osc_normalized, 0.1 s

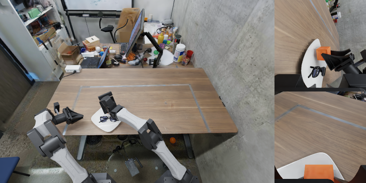R 489 204 58, 73 39 -56, 48 -88 2, 50. L 385 369 108, 60 -73 -33, 2 -40 92, 22. Camera -65 18 888, 65 -4 -76, -4 -100 1

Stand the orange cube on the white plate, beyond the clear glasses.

[0.000, 0.000, 0.000, 0.000, 0.000, 0.000, 0.08, 0.000, 0.000, 0.000, 0.000, 0.000, 0.000, 0.41]
